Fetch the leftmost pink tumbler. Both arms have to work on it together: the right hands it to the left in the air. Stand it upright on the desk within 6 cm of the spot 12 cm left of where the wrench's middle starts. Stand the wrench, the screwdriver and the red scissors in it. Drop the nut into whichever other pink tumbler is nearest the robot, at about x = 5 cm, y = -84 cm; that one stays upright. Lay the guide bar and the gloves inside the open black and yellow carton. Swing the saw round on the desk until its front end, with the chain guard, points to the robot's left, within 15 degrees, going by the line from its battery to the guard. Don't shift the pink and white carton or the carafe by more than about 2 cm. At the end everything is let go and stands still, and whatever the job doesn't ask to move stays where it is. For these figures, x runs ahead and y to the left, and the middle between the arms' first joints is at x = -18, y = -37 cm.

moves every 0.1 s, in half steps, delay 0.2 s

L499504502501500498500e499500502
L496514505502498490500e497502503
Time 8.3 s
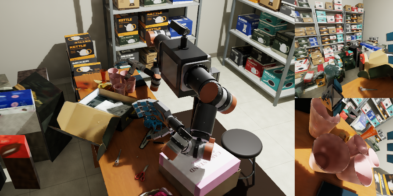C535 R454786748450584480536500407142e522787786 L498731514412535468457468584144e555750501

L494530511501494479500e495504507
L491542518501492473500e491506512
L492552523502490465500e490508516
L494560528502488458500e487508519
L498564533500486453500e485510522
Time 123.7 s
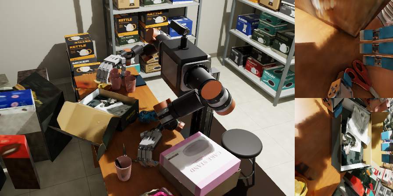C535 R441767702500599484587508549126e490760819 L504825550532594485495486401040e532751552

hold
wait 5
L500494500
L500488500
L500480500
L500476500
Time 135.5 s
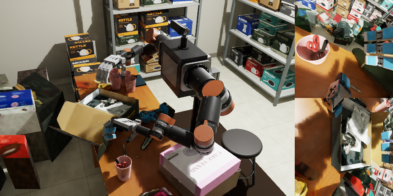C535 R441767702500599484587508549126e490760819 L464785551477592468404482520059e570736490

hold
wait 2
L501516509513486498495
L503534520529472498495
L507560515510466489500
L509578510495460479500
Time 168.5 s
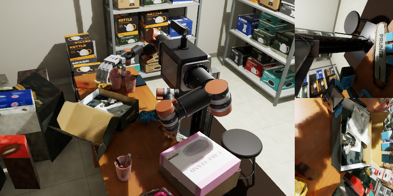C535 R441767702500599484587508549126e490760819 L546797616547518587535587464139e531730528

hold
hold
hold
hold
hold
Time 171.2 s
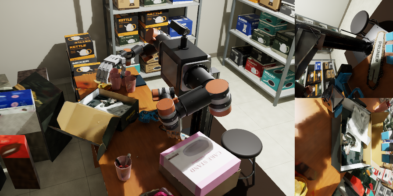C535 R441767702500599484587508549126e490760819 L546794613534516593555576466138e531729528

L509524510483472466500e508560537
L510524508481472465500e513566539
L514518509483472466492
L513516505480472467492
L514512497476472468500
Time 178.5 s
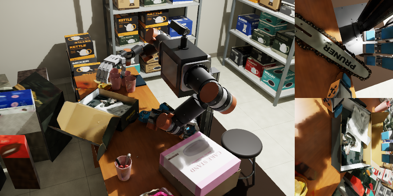C535 R441767702500599484587508549126e490760819 L567828607472596497576525560049e543764556

L496502499498500499490e509510503
L494502498498500499490e509512503
hold
L498500499
hold
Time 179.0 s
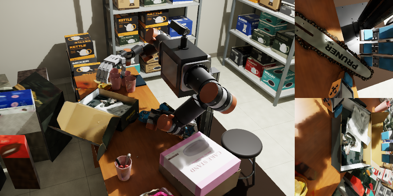C535 R441767702500599484587508549126e490760819 L566828607472596496576525560035e544766556

hold
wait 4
L499502497500500500491
L499502497500500500491
L496502499
hold
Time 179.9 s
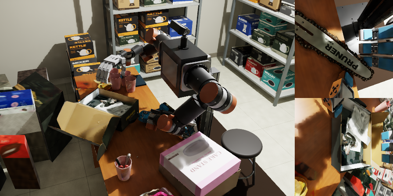C535 R441767702500599484587508549126e490760819 L566829607472596496576525560028e544766556

hold
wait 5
L498502499502500501493
L497502497500500500493
L499502497
hold
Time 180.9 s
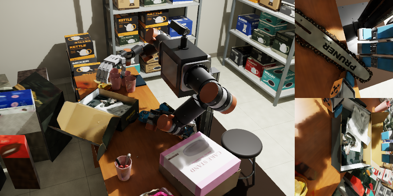C535 R441767702500599484587508549126e490760819 L565829606472596496576525560021e544765556

L500500500
hold
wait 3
L498500499502500501492
L496502499502500501492
L496504499
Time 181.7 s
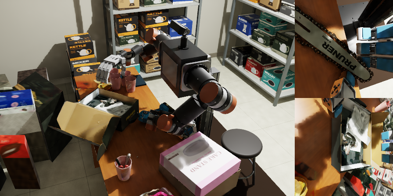C535 R441767702500599484587508549126e490760819 L565829606472596496576525560016e544765556

hold
L500498500
hold
hold
hold
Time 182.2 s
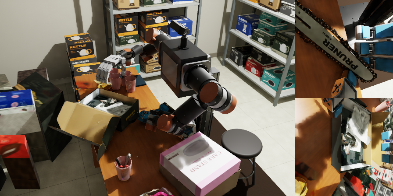C535 R441767702500599484587508549126e490760819 L564829606472596497576525560010e543765556

hold
L498502499500500500489
L496502499500500500489
L497502497
L497502497
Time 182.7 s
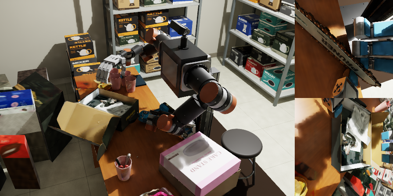C535 R441767702500599484587508549126e490760819 L564830606472596497576525560000e543765556

L498500499
L500498500
hold
Le508508503
Le508508503
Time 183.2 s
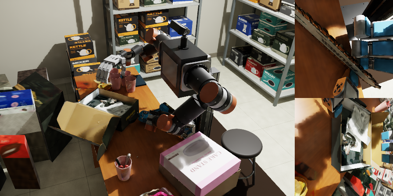C535 R441767702500599484587508549126e490760819 L563830605472596497576524560000e543765556

hold
hold
hold
hold
L500494500500498500500
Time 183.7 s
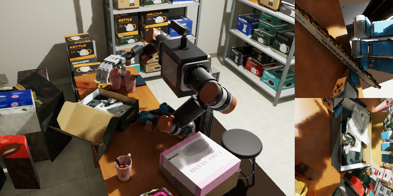C535 R441767702500599484587508549126e490760819 L563830605472596497576525560000e544766556

L501488498500496500500
L499484497500494500500
L495482496
L473450492500492500500
L450416490500486500500
L435412498503478499500
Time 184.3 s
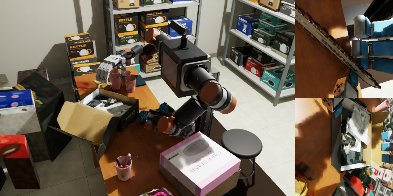C535 R441767702500599484587508549126e490760819 L562824605472596495573525563000e543765553

L428416506504470499500e482476485
L426418509504468499500e483478489
L426418511505468498500
L458456504503482499500
L491492501
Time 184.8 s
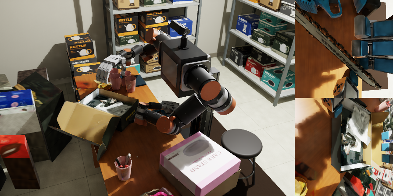C535 R441767702500599484587508549126e490760819 L544800605476597490555522580000e538758548

hold
hold
L466464505501484498500
L435428510503470497500
L424422517504466499500
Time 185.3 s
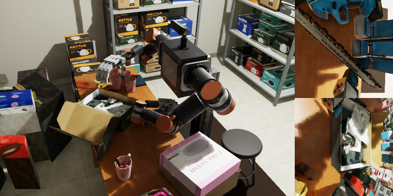C535 R441767702500599484587508549126e490760819 L540795606477597489549521584000e535754547

L423424523504464499500
L424432534507462498500
L426442545509462499500
L432464563511462500500
L436480577515462501500
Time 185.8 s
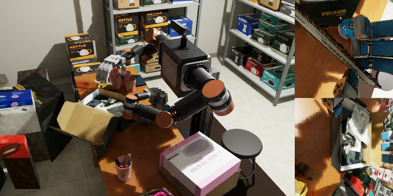C535 R441767702500599484587508549126e490760819 L519776613484598487518516597000e530745548

L447502587515468501500e507526539
L455520594515470501500e513538545
L457520593516466502500
L456518586516464504500
L454514575513464505500
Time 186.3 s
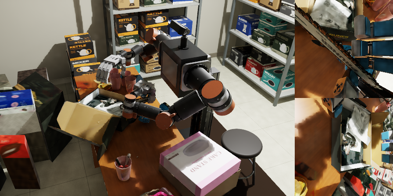C535 R441767702500599484587508549126e490760819 L503775636485599495483502599000e531748556

L453508566511464506500
L452504557511464506500
L452500549511464506500
L454498543511464506500
L453494540509462505500
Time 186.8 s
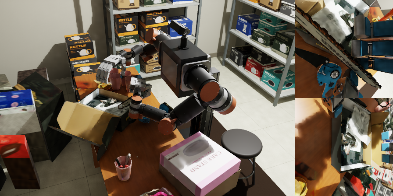C535 R441767702500599484587508549126e490760819 L488777655480598501449489585000e538759562

L455502541508464503500e521520523
L458510544510468502500e522516534
L465520543508472501500
L470526542506476500500
L480536525504486499500
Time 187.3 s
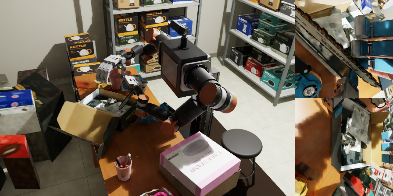C535 R441767702500599484587508549126e490760819 L475778667475597501424480561000e544765568

L494542511
L499526504
L502506501
hold
hold
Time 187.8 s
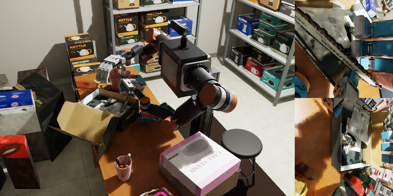C535 R441767702500599484587508549126e490760819 L471786672475597501419479554000e546766574

L502508501
L502516501500502500500
L503518499499504497500
L503518499
L502518501501504498500
L504518501
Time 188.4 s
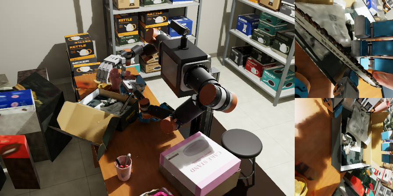C535 R441767702500599484587508549126e490760819 L472789672476597501419479555000e546766573

L500504500500502506514
L497490503502502511514
L493484506508500514525
L493482506513498517519
L495482509512502519522
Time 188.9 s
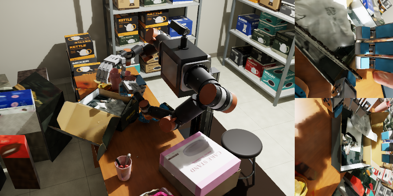C535 R441767702500599484587508549126e490760819 L471790672470595504422474557017e546765572

L493482508511504521516
L495482507510504519510
L495480507510504514505
L498476506501502503500
L501476503496500492500
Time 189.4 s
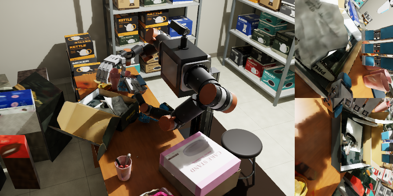C535 R441767702500599484587508549126e490760819 L469784674453587515430453554045e546765571

L500472500496498494500
L500478500496498494500
L500490500
Le505506508
Le507508509
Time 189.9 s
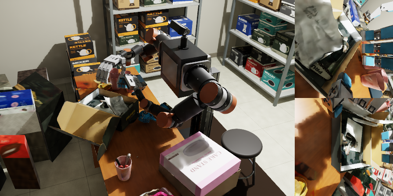C535 R441767702500599484587508549126e490760819 L469778675457589513428457554046e542762568

hold
hold
hold
hold
hold
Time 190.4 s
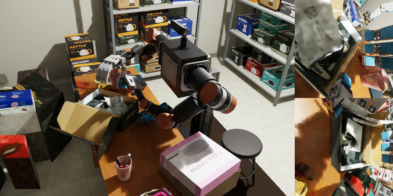C535 R441767702500599484587508549126e490760819 L469778674457589512428457555046e543763568

L533464484497504509500
L565430468494508517500
L543444463487520540506
L515462465480528561506e485484454
L506468466479528563511e485480465
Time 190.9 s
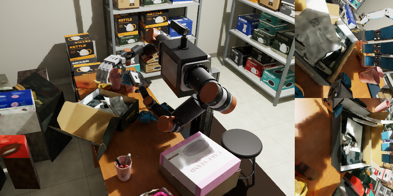C535 R441767702500599484587508549126e490760819 L477769670447584512437451560048e542763559

L500468466480528561509
L501468468478528560511
L501470468479528563508
L502474467479528563510
L500474466480528561508
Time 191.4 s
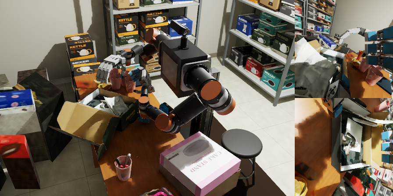C535 R441767702500599484587508549126e490760819 L479759662411541520492443582064e536755548

L502478465482528561510e488470481
L506484462482528561507e492478480
L507490458482528561511
L511496453482528561509
R467482469494516493494 L515506446484528562512
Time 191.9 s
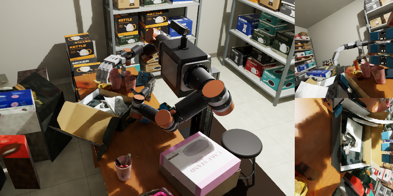C535 R441767702500599484587508549126e489760818 L481753652411489544545471584079e532746540

R433466439485530488494 L519514443484528562509e512500462
R430460430484530490492 L526530435484530560514e522514457
R431462428483532489493e416474433 L529540426488530562511
R442466426487532489493e417474419 L533556414485532558516
R448472428496534488493 L534568406484536556513
